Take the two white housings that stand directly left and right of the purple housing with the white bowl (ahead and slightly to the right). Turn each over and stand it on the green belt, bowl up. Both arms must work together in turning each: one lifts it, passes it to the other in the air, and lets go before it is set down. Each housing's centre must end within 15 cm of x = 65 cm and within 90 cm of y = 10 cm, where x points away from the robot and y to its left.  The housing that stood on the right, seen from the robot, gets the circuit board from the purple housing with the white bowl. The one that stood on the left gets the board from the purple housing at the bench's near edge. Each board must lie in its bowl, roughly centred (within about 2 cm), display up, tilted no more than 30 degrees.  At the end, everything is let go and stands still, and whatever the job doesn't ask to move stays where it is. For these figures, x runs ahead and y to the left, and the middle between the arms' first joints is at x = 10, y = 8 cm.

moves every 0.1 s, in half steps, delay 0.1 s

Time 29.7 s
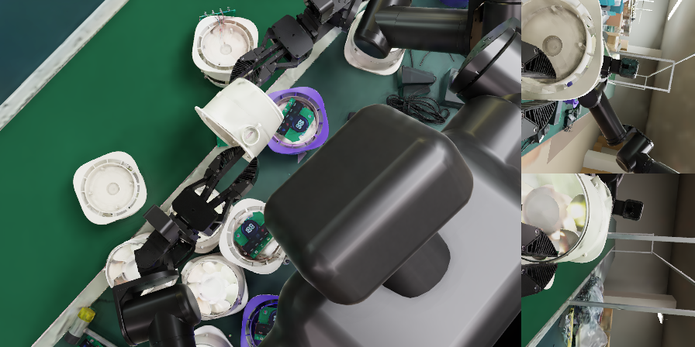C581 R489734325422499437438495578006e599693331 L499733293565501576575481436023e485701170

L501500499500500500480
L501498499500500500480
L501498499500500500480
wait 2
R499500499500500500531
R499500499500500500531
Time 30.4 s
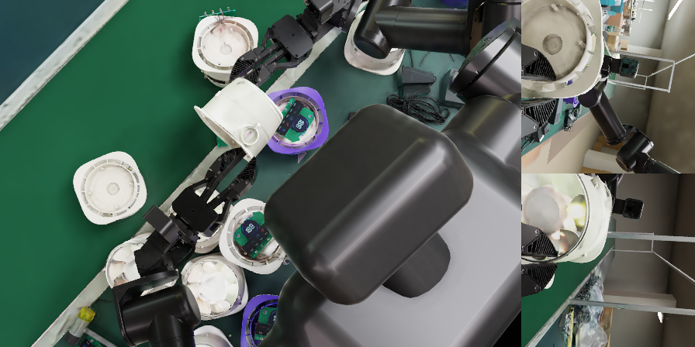C581 R489734325422499438438495578008e599693331 L499733292565501576574481436021e484700169

R500500500501500499525
R504502496501498499510
R506502492 L494500503
R506502492 L494500503
R506502492 L494498503
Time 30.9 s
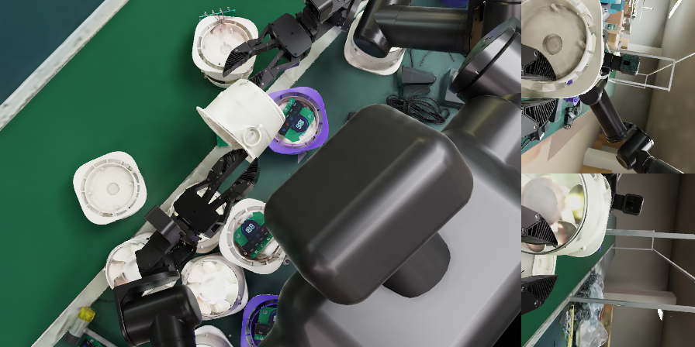C581 R488734326421499439439495579034e599693331 L500733292566501575574481435021e484700169

R506502492 L494498503
R513502496 L494498503
R520502504 L494498503
R540506517503496497500 L486502505497500508490
R554512535507498493500 L480506508492504515490
R551520532519498482506 L467504511485510528490
R543526515529496473505 L460508515479514539490
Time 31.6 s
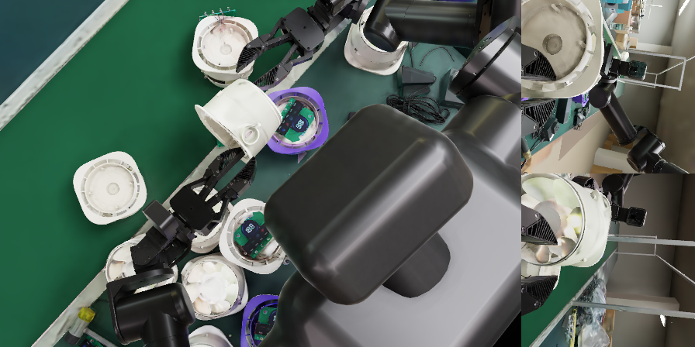C581 R496735329423504436436494577036e603689333 L498735293567510573574483435021e481699170

R534522499532494470508 L454504518478516544490
R530522489530492470505 L455504519477516546490
R528520483530492470507 L455504519477516546490
R525520486531492472505 L455502519478518544490
R526518484531492472507 L455504519475518544490
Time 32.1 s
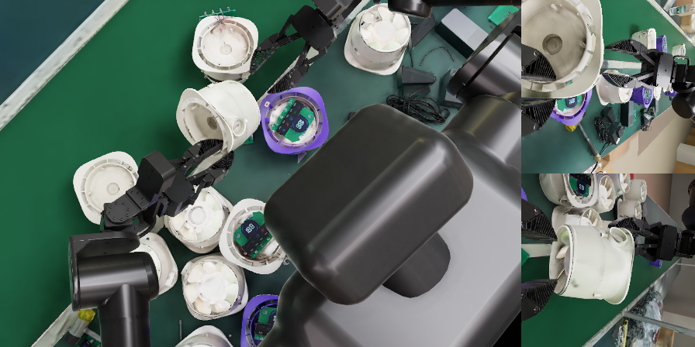C581 R503742328432541440431490572045e613672343 L487739296564553556568495427021e463694177

R525518486531492472505 L455504519475518544490
R523516487531492472507 L458502522478518544490
R522516488531492472506 L457504521477518546490
R520516487532492473508 L457506521475518544490
R519516485532492473505 L457510521475516544490
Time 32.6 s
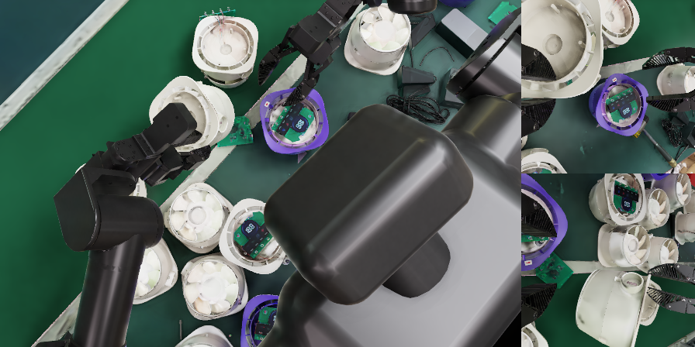C581 R509748325451573453424491564055e615660348 L475742300542585530557501418021e449689197

R519514485531492472507 L454522521474516546490
R515514484529494473505 L452528519472518547490
R514514482529494476507 L453554516474516543490
R515514478528492474505 L455576516477514540490
R515520478528492474507e438568492 L474594505483508523490
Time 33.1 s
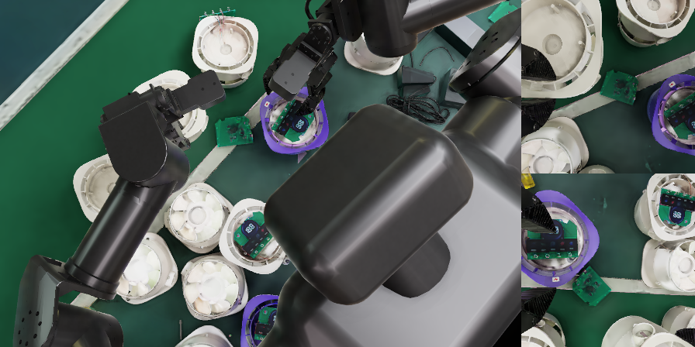C581 R515754323476594476418494557064e609667348 L463752304507600505544502410021e444681220

R514526479528494474505e424564494 L490598501494504508490
R517538477524494476506 L495582494
R515546484522494477500 L502562493
R514550495515496484500 L500536500
R507546496506498492500 L500522500
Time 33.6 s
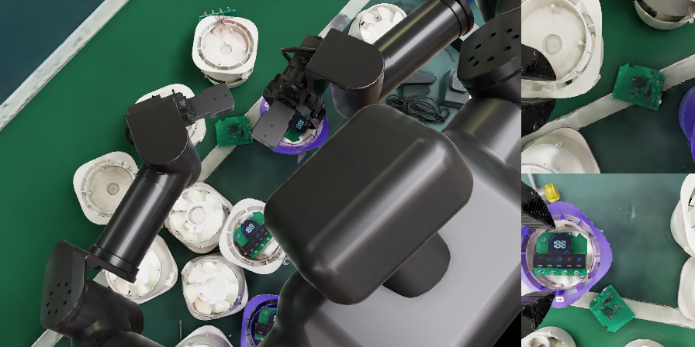C581 R519762319497600498415499552072e592681347 L461771304500600500541500409021e450685226

R505532506 L499514501
R504522504 L499514501
R505512506 L499508501
R503504506
R501502507
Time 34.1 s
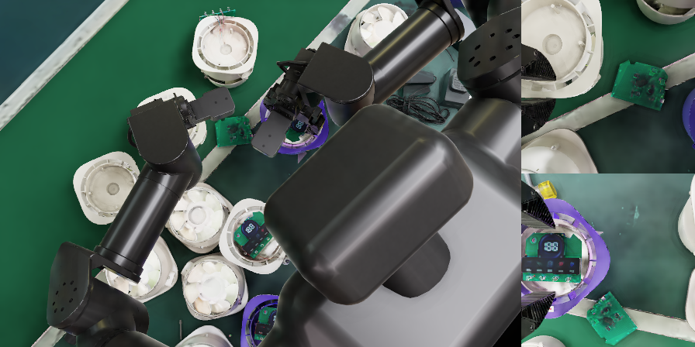C581 R520768318500600499414500551072e589683345 L461775304500600500541500409021e451687226

R501502507e507504493
R501502507e507504493
R504504504
R501502504
R501500504
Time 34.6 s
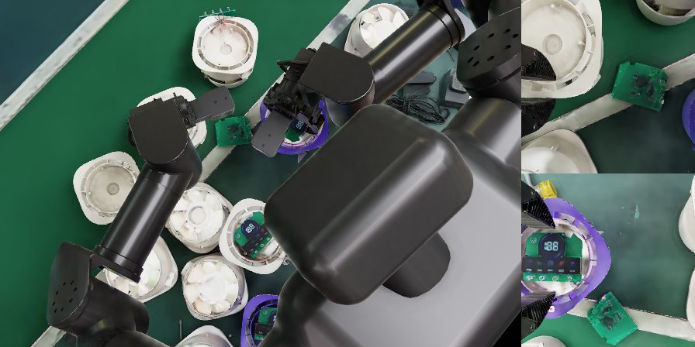C581 R520768319500600499414500552072e590684344 L461775304500600500541500409021e451687226

hold
hold
hold
R501506501 L500500500500500500516
R504512502 L500500500500500500516
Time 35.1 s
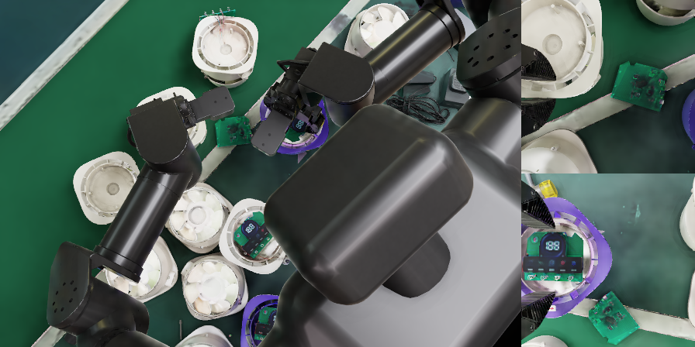C581 R520768319500600500414500552072e590684344 L461775304500600500541500409021e451687226

R504510499 L500500500500500500514
R504510499500502500500 L500500500500500500506
R503512500
R504510499
R501510499
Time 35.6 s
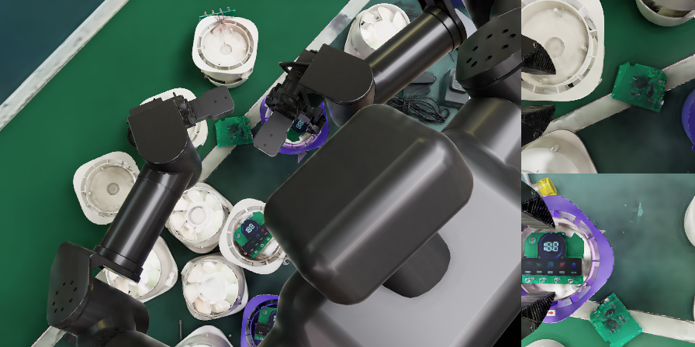C581 R521771319500600500415500553072e591685343 L461774305500600500541500409035e451687226

R500514497
R500512497
R500510497
R499512499
R500512497e505510487
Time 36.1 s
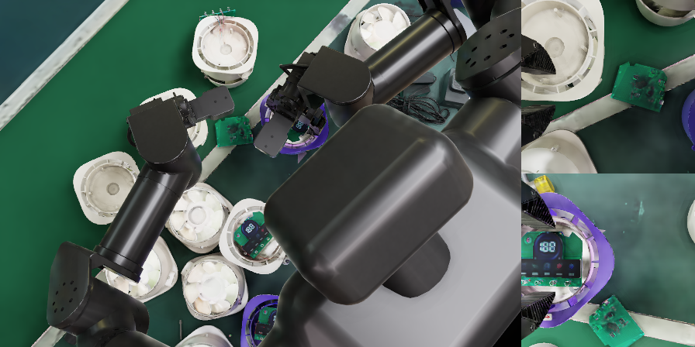C581 R521774320500600500415500553072e591686342 L461774305500600500541500409035e451687226

R500510497e503510489
R500508497
R497506497
R500500500
R500500500
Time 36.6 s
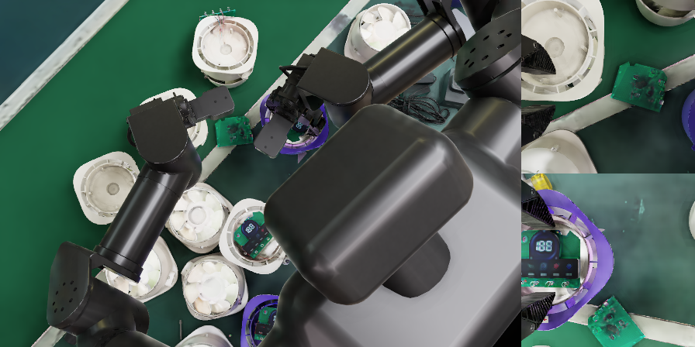C581 R521776320500600500415500553073e592687341 L461774305500600500541500409035e451687226

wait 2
R500500500500500500460
R500498500500500500460
R500500503500500500460
R503500500500500500460
R503500500501500499460
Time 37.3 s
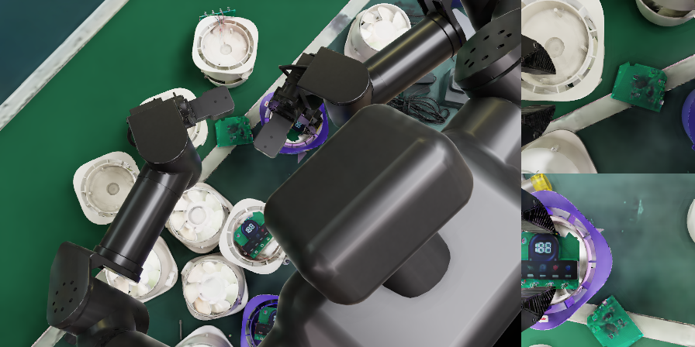C581 R521775319500600499415500552060e592687341 L461774305500600500541500409035e451687226

R503500500501500499460
hold
hold
hold
R500492500 L500482500
R500484500 L500464500
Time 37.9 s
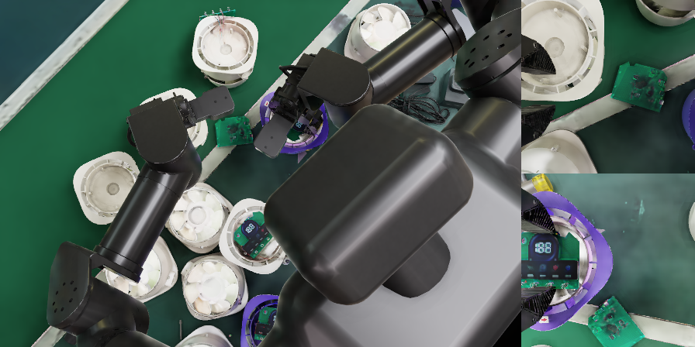C581 R521775319500600500415500553060e592686342 L461774305500600500541500409035e450686225

R499462499 L495426491
R497444500 L494398478
R479436500500496503490 L489426437
R465436500500492503490 L486466396
R436456499500488503490 L494494367
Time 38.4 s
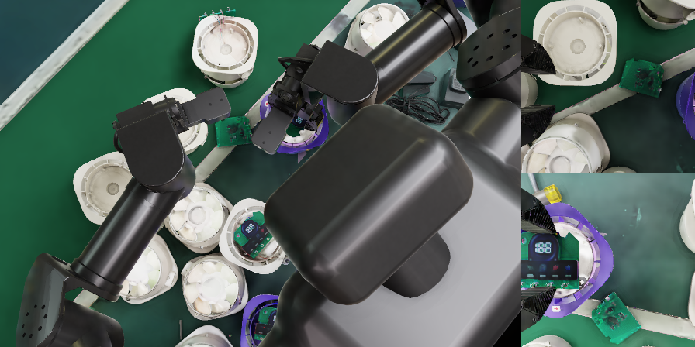C581 R520764319501600500414501552060e589684344 L459757295499600501541501409035e443681217

R412478496500484503490 L506498367499504499500
R405492500501482501490 L525502371500510497505
R405496503501482501490 L541502376500512497505
R407496502501484501490 L565504381499518496509
R405496503501484501490 L577504389499522496507
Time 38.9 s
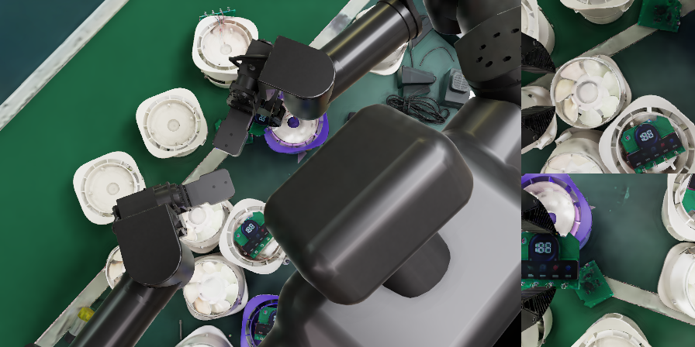C581 R499760318500600499408501538060e572684345 L464757263500600501534501406040e440676187

R404496501501484501490 L591504395497526494511
R405496503501484501490 L598502399499528493508
R405494503501484501490 L600502402499526493512
R404494504501484501490e423478490 L601504400496526493509
R405496503501484501490e423476487 L601504400496528493512
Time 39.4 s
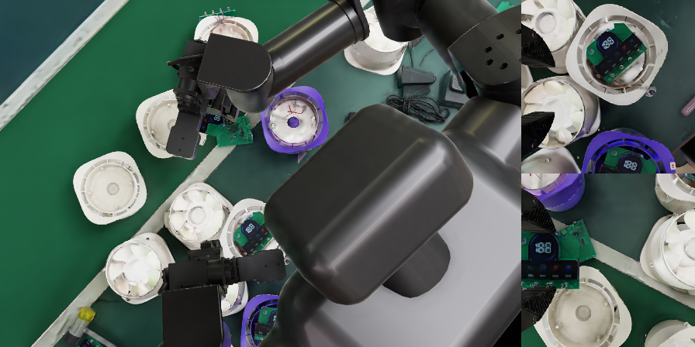C581 R476760318501600499403501523060e554684342 L486757239503600501512501401054e445672169

R409498505501482501490 L599504398497526494509
R429516503500486500490 L599506401497526494512
R445530505501492501490 L599508401496526493509
R470536503 L570532428496518493507
R487538501 L542556451496510496500
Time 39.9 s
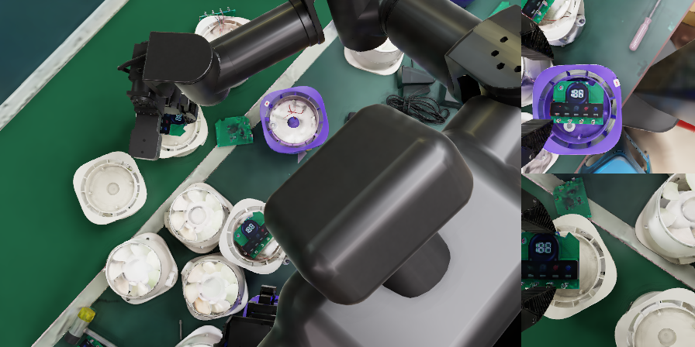C581 R457764318499600499401499512060e539681337 L509759216507600500488501401070e452671158

R499530499 L514550479
R503518497 L506534489
R500508497 L501516499
L500504500
hold
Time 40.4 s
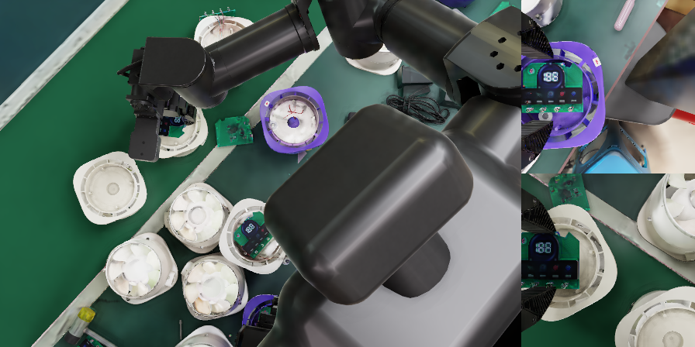C581 R456769318499600500401500512060e537682334 L513768212508600499485500401072e454673158

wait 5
L500506500
L501512499500496500500
L501512499
L501512499
L501514501
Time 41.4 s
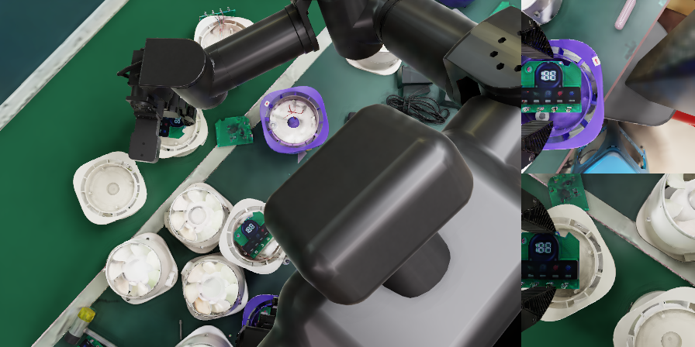C581 R456769318500600500401500511060e537682334 L513770212508600499486500401072e455674158

L501512501500498500500
L500512500
L500514500
L500512500
L501510501
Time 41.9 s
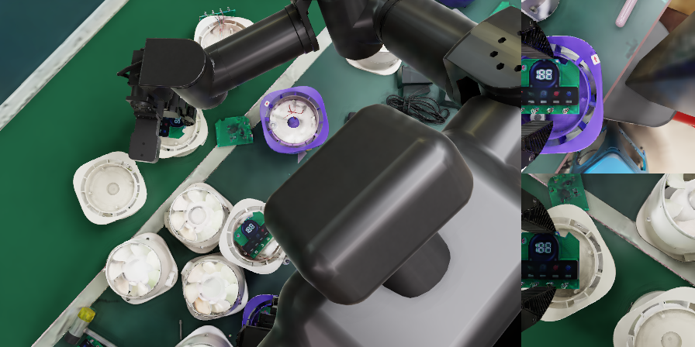C581 R456769318500600500401500511060e537682334 L513773212508600499487500401072e455675159

L501508501
L501508501
L500510503
L500500500
L500500500
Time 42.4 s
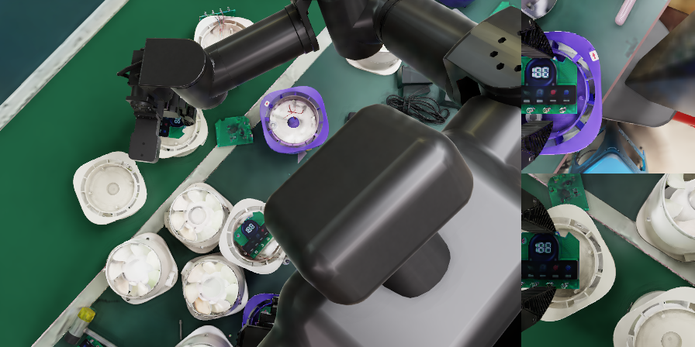C581 R456769318500600500401500511060e537682334 L513775211508600499487500401072e455676160

hold
hold
L500500503500500500460
L500498503500500500460
L500500500500500500460
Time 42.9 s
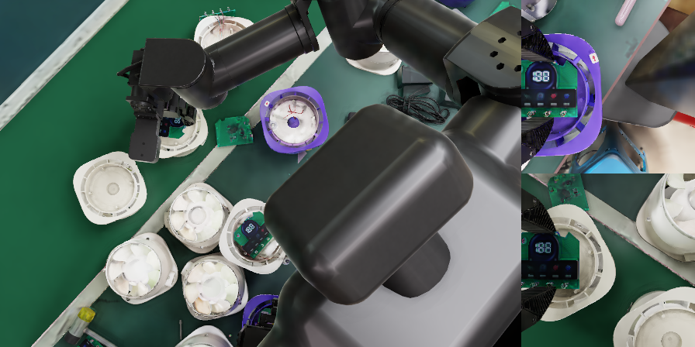C581 R456769318500600500401500511060e537682334 L513775212508600499487500401062e456676159

L499502496499500499460
L499500496497500500460
L499500496499500501460
hold
hold
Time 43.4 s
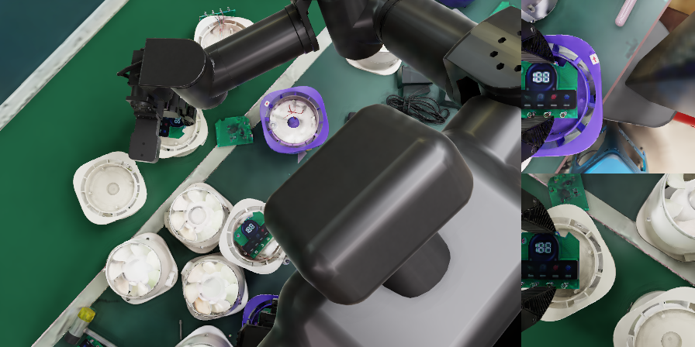C581 R456769318500600500401500511060e537682334 L513774212508600499487500401061e455676159

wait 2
R500512497 L500486497
R500524494 L500470497
R503526494 L497440508
R501522499 L489418515
R501518501 L457436545501494499490
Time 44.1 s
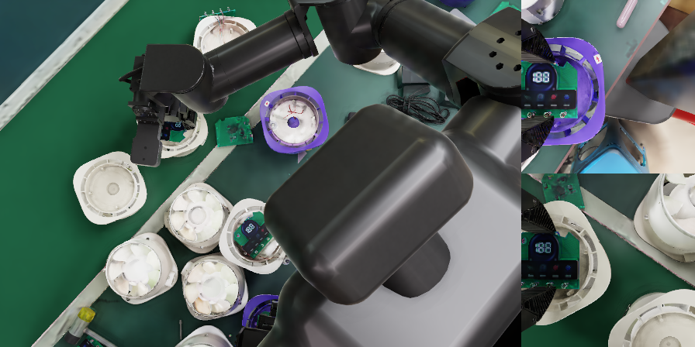C581 R456773317499600499401499511060e536683332 L512766211508600498487499401061e454673158

R503516503 L425464569501490499490
R501510501500500497514 L399482588506488503490
R501504501500500497511 L397490589506488503490
R500500503500500500509 L396494590507490505490
L393496590505490506490
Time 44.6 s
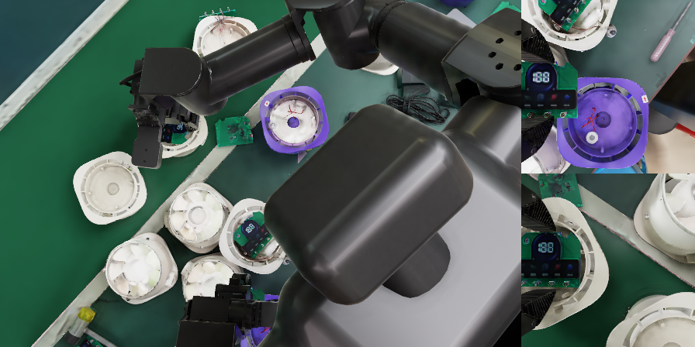C581 R456776316500600499401500511068e536683331 L494760226510599497497498400061e448667161

R501484504 L396496590504490504490
R501468504 L396494590506490503490
R505432506500502503500 L396494587504488504490
R515404511501504504500 L396494587503488503490
R551418523500510511500 L399494585503490503490
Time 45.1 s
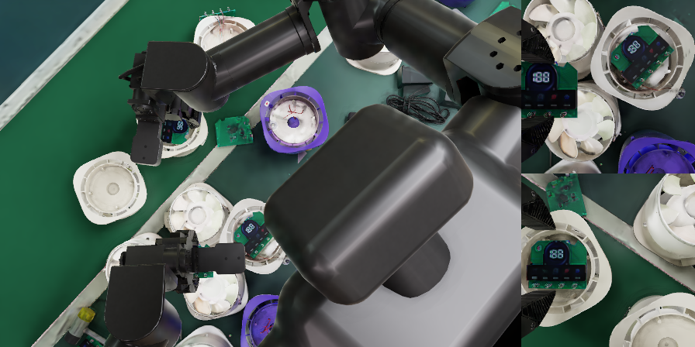C581 R458766317501600500401501512070e540682335 L469760246510600499507498400061e442667170

R586446532496518517500 L396494585503490503490
R616472538495522515500 L400496583501490501490
R616478535496520517500 L397494583503488503490e492522556
R619480535496520517500 L402494582503488503490e493522561
R619480535496522517500 L405496579503488500490
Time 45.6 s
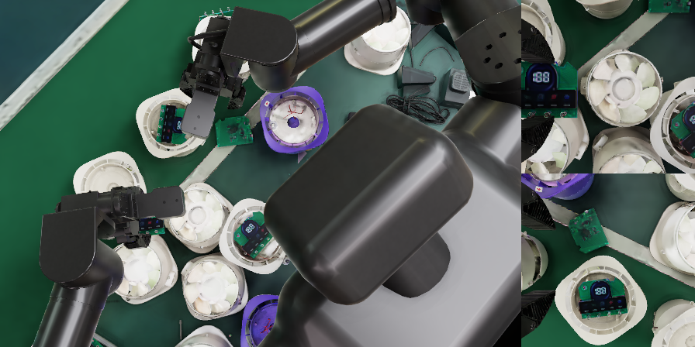C581 R481755326486599499405486528070e569680348 L443760266509600500517499401061e438671184

R615480533495522515500 L407504577501490501490
R612480533497520514500 L408510574501490501490
R595482530498516513500 L443532550501494501490
R580486525498514510500 L465548527
R553490516500508506500 L491544508
